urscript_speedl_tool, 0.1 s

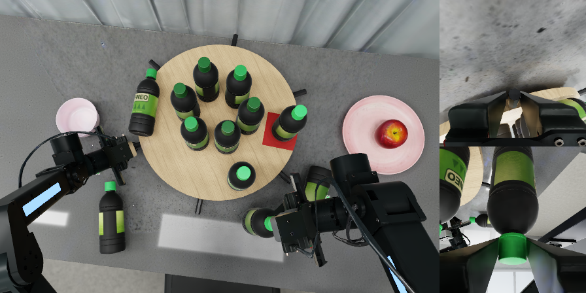R 107 605 -47, -68 71 -18, 24 -2 -97, 29. L -259 822 148, 55 71 44, -34 -29 89, 19. Camera 853, -1 98 18, 100 1 0

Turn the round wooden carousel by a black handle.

speedl(in_tool([0.000, 0.000, 0.000, 0.00, 0.00, 0.00]), a=5) # right
rq_move(201) # right
speedl(in_tool([-0.023, -0.143, -0.021, -0.27, 0.10, -0.51]), a=5) # left
rq_move(199) # left
